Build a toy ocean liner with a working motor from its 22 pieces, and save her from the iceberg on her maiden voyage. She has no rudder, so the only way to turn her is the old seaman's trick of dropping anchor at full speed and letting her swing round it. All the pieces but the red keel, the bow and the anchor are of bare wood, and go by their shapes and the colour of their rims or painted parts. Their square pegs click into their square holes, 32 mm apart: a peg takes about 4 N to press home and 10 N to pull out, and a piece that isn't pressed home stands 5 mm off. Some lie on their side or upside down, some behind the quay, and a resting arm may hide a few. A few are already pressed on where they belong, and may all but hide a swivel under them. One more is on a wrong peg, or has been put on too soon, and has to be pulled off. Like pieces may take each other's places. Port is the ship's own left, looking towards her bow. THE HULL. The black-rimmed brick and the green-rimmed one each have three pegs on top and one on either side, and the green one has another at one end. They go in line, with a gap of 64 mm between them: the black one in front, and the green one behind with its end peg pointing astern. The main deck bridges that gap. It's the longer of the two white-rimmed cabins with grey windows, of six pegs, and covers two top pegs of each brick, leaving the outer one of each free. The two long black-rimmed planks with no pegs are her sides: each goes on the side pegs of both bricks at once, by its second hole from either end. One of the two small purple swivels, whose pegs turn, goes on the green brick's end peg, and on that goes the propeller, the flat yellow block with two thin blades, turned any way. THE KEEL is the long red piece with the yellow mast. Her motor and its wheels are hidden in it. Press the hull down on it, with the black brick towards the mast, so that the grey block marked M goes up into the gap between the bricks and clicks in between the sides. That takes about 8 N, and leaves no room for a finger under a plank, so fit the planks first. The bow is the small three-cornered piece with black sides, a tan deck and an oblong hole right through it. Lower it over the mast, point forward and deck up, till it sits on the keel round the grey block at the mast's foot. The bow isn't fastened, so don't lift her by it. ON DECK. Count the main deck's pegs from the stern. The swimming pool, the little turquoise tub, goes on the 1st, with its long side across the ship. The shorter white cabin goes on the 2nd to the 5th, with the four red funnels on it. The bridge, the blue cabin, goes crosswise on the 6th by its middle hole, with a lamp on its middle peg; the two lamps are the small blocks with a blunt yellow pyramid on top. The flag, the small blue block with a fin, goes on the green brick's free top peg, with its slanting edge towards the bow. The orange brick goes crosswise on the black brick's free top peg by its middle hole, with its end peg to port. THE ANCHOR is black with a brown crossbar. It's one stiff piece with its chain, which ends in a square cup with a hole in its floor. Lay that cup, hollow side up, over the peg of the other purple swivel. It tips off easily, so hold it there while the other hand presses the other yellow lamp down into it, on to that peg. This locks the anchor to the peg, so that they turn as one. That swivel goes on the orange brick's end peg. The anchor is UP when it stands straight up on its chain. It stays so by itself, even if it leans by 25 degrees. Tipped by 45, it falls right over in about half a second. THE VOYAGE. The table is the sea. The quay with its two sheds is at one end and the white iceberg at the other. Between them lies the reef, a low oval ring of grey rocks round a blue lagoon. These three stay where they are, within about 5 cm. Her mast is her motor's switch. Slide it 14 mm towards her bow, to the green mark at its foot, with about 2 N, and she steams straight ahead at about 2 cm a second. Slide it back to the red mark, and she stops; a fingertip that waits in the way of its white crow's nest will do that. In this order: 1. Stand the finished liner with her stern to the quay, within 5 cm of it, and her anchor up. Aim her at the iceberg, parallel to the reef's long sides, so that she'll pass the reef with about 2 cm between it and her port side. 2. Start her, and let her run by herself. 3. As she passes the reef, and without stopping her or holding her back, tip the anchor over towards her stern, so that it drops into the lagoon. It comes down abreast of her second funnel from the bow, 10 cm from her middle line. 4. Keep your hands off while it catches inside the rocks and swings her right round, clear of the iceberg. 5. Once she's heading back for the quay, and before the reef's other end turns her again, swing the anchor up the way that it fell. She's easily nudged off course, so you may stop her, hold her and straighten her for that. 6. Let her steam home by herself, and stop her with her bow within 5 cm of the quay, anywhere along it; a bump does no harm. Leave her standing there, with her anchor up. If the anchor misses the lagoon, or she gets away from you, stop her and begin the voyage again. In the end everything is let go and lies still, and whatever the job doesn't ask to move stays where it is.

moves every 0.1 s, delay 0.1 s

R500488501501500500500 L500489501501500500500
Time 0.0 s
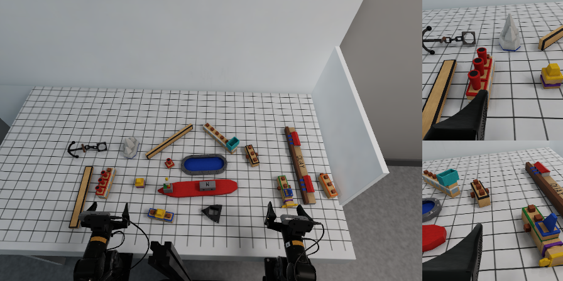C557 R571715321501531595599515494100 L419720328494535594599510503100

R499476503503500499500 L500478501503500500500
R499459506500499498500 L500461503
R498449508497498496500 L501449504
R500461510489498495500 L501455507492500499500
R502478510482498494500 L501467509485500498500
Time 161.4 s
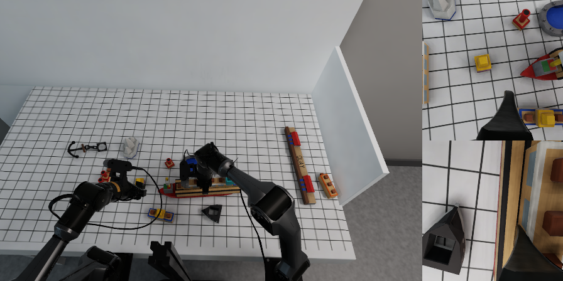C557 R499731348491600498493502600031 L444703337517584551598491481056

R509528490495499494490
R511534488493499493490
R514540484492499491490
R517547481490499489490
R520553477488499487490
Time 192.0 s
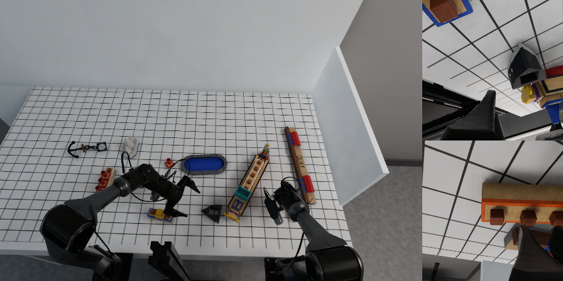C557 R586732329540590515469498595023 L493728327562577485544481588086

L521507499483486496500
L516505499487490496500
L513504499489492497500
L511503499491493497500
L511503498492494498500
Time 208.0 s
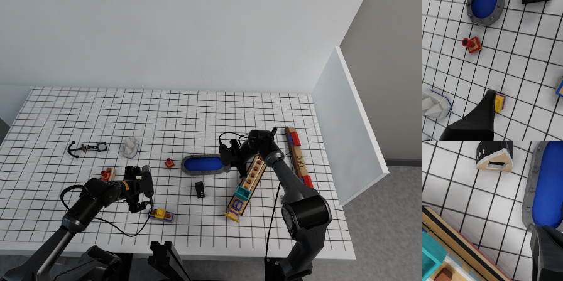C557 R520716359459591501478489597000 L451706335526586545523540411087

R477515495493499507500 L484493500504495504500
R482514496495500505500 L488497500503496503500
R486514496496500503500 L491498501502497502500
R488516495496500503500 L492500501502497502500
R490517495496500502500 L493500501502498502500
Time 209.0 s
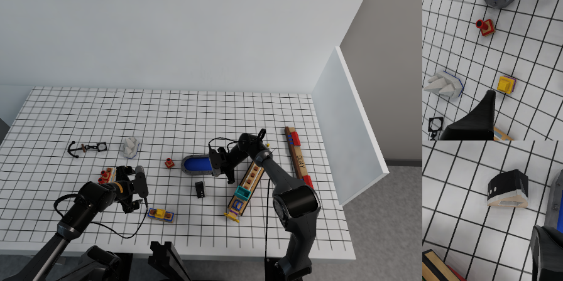C557 R511724355452587491476497597000 L446706335519585549526544414087

R496513497 L498498501
R497511498 L498498502
R498508499 L498498502
R498507499 L498497502
R499507499 L498498502
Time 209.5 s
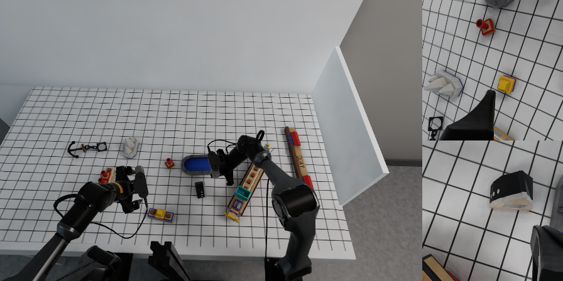C557 R510726354451587489475498597000 L445706335519585549526544414087

R499507499 L498498502
R499506500 L498497502
R499506500 L498498501
R499506500 L498498502
R499506500 L498498502
R499506500 L498497502
R499506500 L498497502
R499505500 L498498501
R500503500 L498497501
L498497502
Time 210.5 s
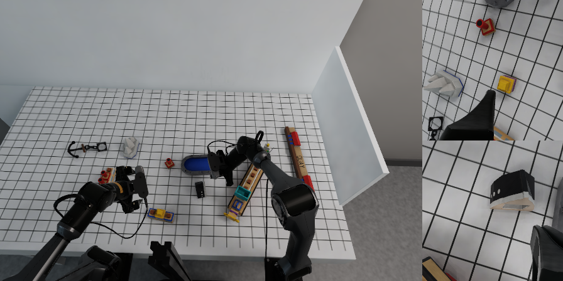C557 R510727354451586489476498597000 L445706335519585549526544414087

L498498502
L498497501
R497506497499501500500 L498497501
R494512495499502500500 L498498501
R491517493499503500500 L498498502
R490518493499504500500 L498498502
R489512494500503500500 L498497502
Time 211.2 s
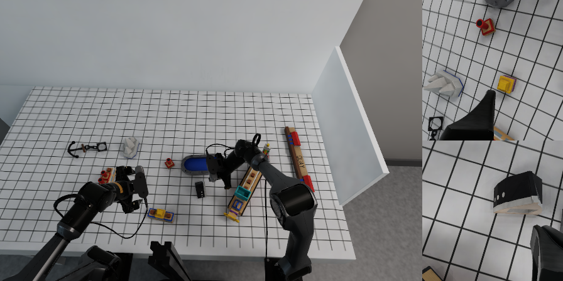C557 R507732352451586489478499597000 L445706335519585549526544414087

R488505496 L498497501
R488499497 L498498501
R488496497 L498498501
R488495498 L498498502
R488493499 L498498502
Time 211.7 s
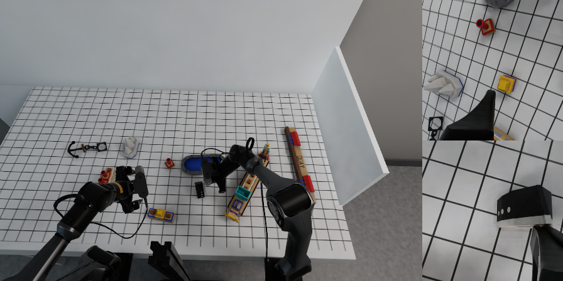C557 R502733350451586490479499598000 L445706335519585549526544414087

R487493500 L498497501
R487494500 L498497501
R488495500 L498497502
R488496499 L498498502
R492497500 L498497501
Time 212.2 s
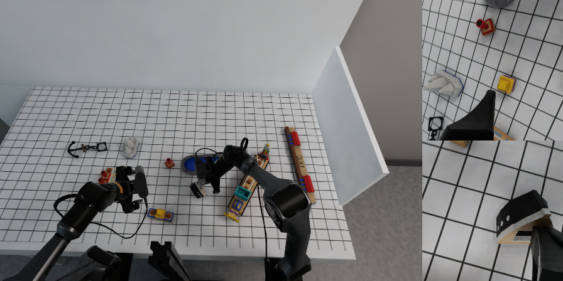C557 R497731349450586490479499598000 L445706335519585549526544414087

R493498501 L498498501
R493498501 L498498502
R492498501 L498497502
R492498501 L498497501
R492498502 L498497501
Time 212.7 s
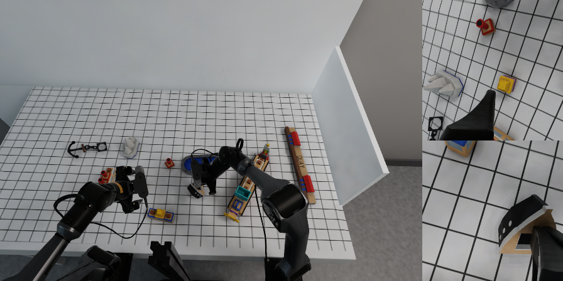C557 R494731348450586489479500598000 L445706335519585549526544414087

R492498502 L498498502
R495498503 L498497502
R497498503 L498497501
R499498504 L498497501
R500498504 L498497502
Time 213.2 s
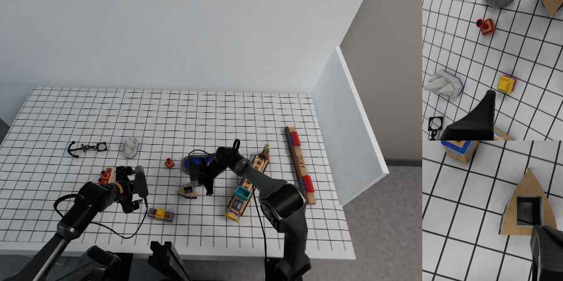C557 R492731347451586489479500598000 L445706335519585549526544414087

R500498504 L498497502
R500498504 L498497501
R500498504 L498498501
R500498504 L498497502
R500498504 L498497502
R500498503 L498498501
L498498501
L498497501
L498497502
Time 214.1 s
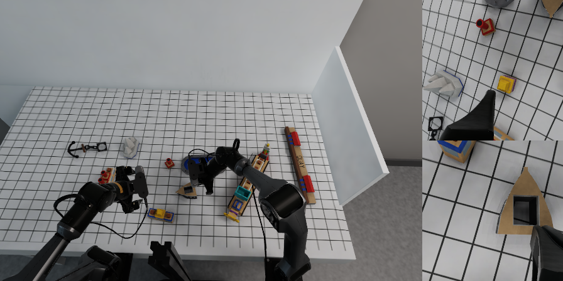C557 R492731348451587490479499598000 L445706335519585549526544414087

L498498502
L498498501
R500503500500501500540 L498497501
R500506501499501500540 L498497502
R500507500499501500540 L498498502
R501506499499501500540 L498497501
R500503498499501500540 L498497501
R500503497499501500526 L498497502
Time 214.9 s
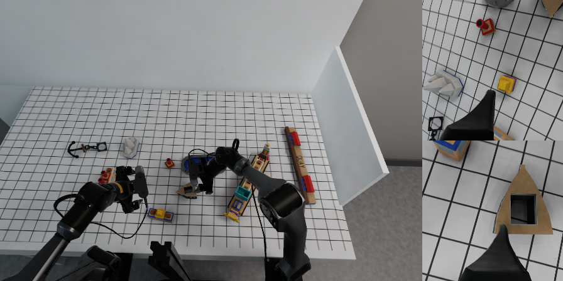C557 R492732349451587491480499598077 L445706335519585549526544414087

R501503497499500500510 L498497502
R501502497 L498498501
R501502497 L498497501
R501502497 L498497502
R501502497 L498498502
R501502497 L498497502
R501502497 L498497501
R500502497 L498498501
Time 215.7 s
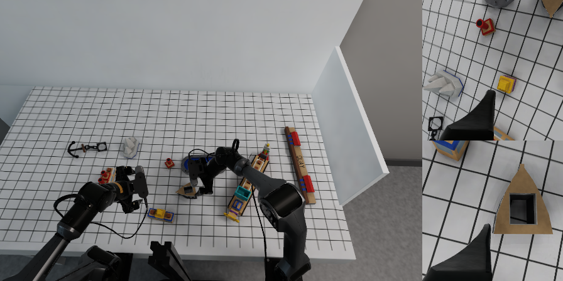C557 R492733349451587491481499598086 L445706335519585549526544414087

R500501497 L498497502
L498497502
L498497502
R495507498 L498498501
R491515497 L498497501
R488520497 L498498501
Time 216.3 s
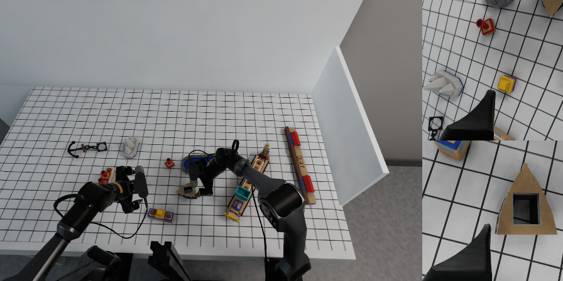C557 R491734348451587491481499598086 L445706335519585550526544414087

R488521497 L499498501
R490517498 L499498501
R491514498 L499498501
R495508499 L499498501
R497504499 L498498501
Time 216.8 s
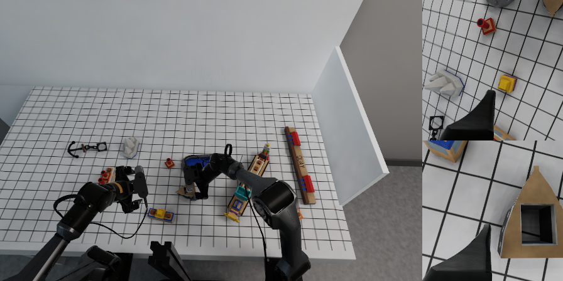C557 R487741347451587491481500598086 L445705335518585550526545414087

R499502500499499500463 L499498501
R499501500499499500463
R499501500500499500477
R499500501501500500489
R499500501500500500489
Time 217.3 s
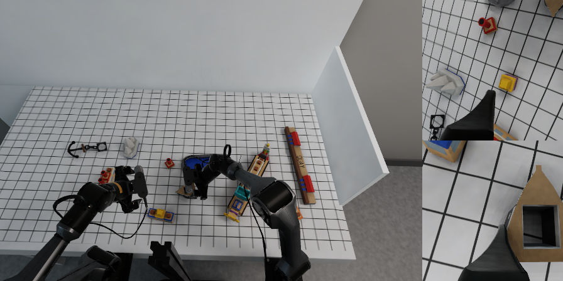C557 R487741347451587491481500598061 L445705335518584550527545415087

R499500500500499500489
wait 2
R499490500
R499480500
R500471505500502500490
R501464508500504500490
R505460520501511499490
R509460529501517498490
R516462535501522498490
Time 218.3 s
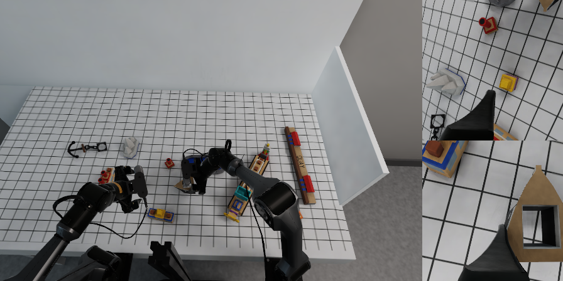C557 R487731352451587495490500599061 L445705336518584551527545415087

R520465535500524497490
R522468533500524497490
R523470531500524497490
R525472529500524498490
R526473527500524498490
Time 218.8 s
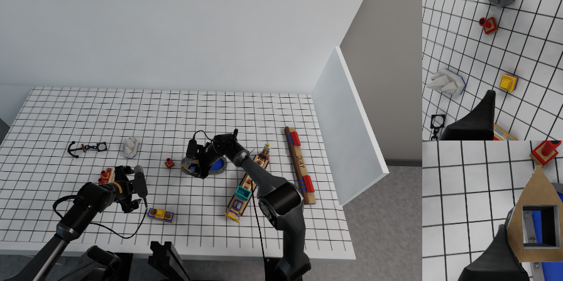C557 R495721365456589509522501598061 L445705336518584551527545415087

R528474526500525498490
R529475525500525498490
R530476523500525499490
R530477523501525499490
R531478521501525499490
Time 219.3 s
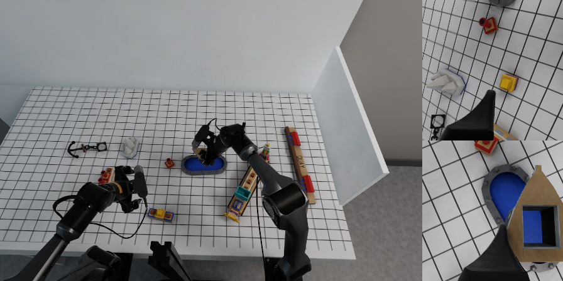C557 R505714374464591521553502585061 L445705336518584551527545415087

R532478520501525499490
R533479518502525499490
R533479518502525499490
R534480517502525500490
R535481516502525500490
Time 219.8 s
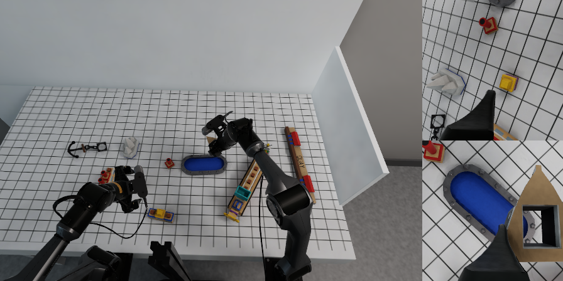C557 R517709380474592531578501562061 L445705336518584551527545415087

R536482514503525500490
R536483513503525500490
R536483512503525500490
R537485510503525500490
R537485509503525500490
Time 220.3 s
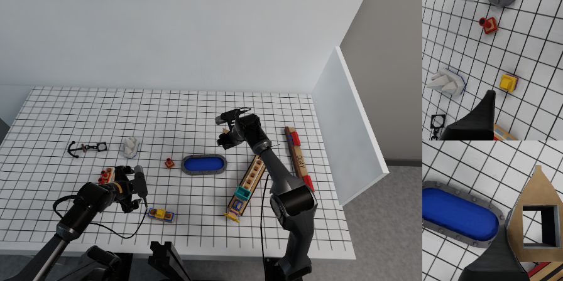C557 R530706384486591539594500533061 L445705336518584551527545415087

R538485508504526500490
R539487506503526500490
R539489505504526500490
R540491503503525499490
R540493501503525499490
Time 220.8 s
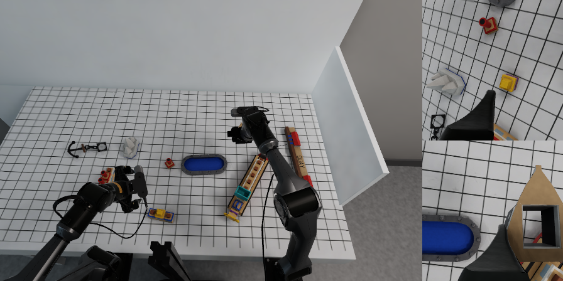C557 R543703386501590544600500500061 L445705336518584551527545415087

R541494500504525499490
R541495498504525499490
R539496498504524499490
R535497498505521499490
R529497497504517499490
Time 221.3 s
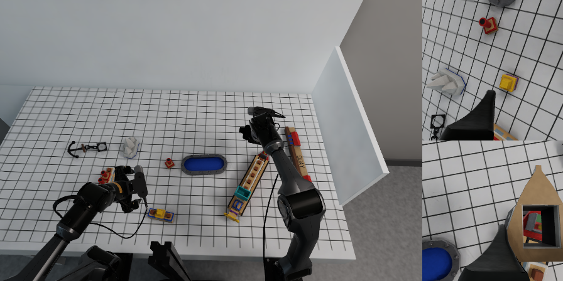C557 R556704385516589543595499468061 L445705336518584551527545415087

R524497497504514499490
R520496499504511499490
R518496500504509499490
R516495500504508499490
R513494500504506499490
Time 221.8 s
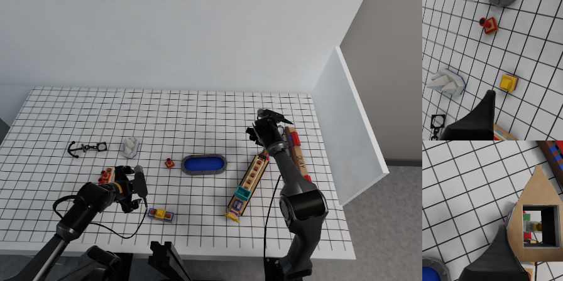C557 R562706383523588541589499454061 L445705336518584551527545415087

R511495500504505499490
R511496500504504499490
R511498500503504498490
R510496501503503498490
R508494502503502499490
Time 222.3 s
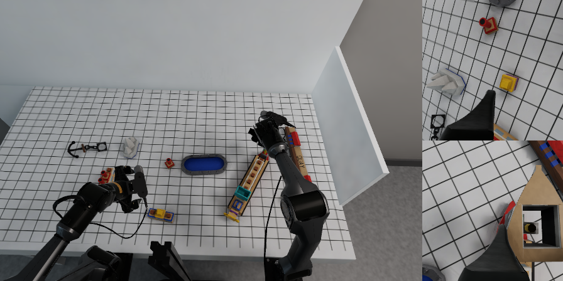C557 R564708382525588541587499450061 L445705336518584551527545415087

R507493502503502499490
R506493502503501499490
R505494502503501499490
R506494502
R506493502
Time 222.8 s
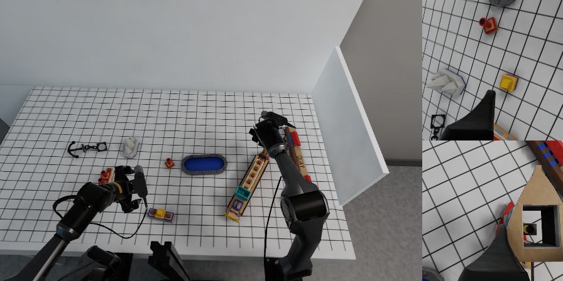C557 R564708382525588541586499449061 L445705336518584551527545415087

R506493502
R506492501
R506492501
R506492502
R505493502
R506493502
R505493502
R506493502503501499490
R507494501504502499490
R507494501504502499490
R506494502504502499490
R505492502504501499490
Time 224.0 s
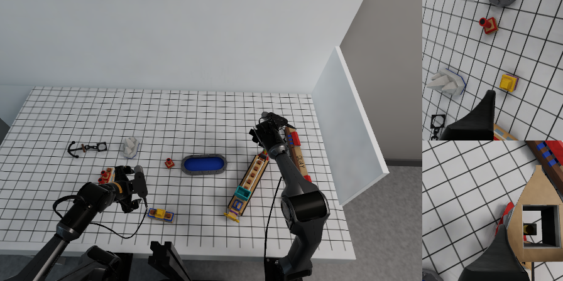C557 R565709382526587542586499448061 L445705336518584551527545415087

R505492502503501499490
R505492502503501499490
R505492502503500499490
R505492502503500499490
R505492502503500498490
R505492501503501499490
R505492501503501499490
R505492501
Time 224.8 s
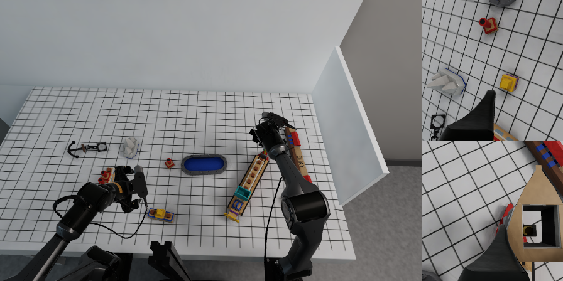C557 R565709382526587542585500448061 L445705336518584551527545415087

R505493502
R504493502
R504493501
R503494501501500499490
R504493501502500499490
R505491502503500498490
R505492502503501499490
R505492502503501499490
R504492502
R504492502
R504492502
R504492502
R504492502
R504493501
R503495501
R502497501
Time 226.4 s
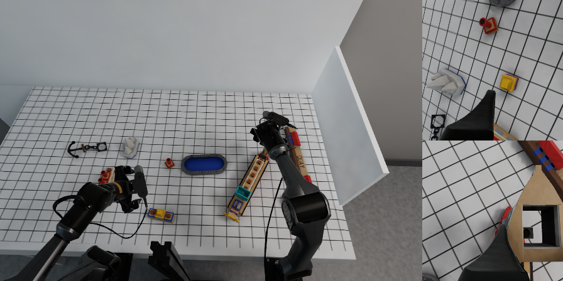C557 R566707383527586544585500448061 L445705336518584551527545415087

hold
hold
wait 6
R499505500
R499510500
R499515500
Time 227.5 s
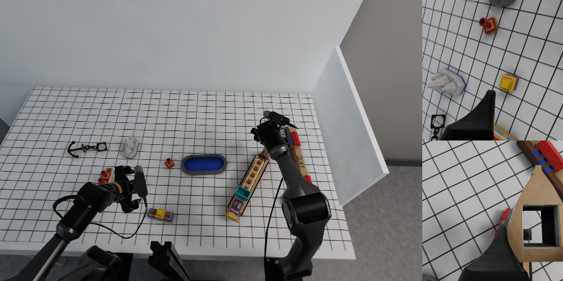C557 R566707383527585545585500447061 L445705336518584551527545415087

R499518500499499500490
R498520500
R498521500
R498522500
R498523500
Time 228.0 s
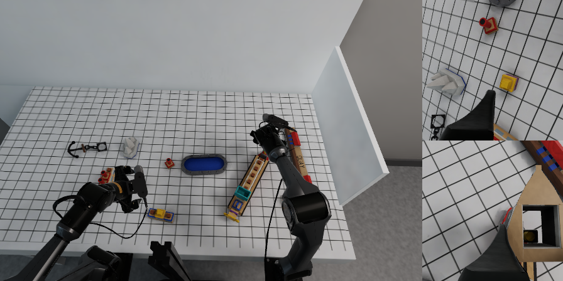C557 R566712383527585546585501448061 L445705336518584551527545415087

R499523499
R498522499
R498522499
R498521499
R498518499
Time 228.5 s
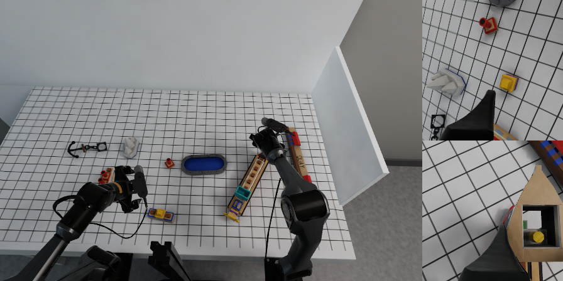C557 R566718383527585546585501448061 L445705336518584551527545415087

R498517499
R498516499
R498515498
R498516498
R498517498
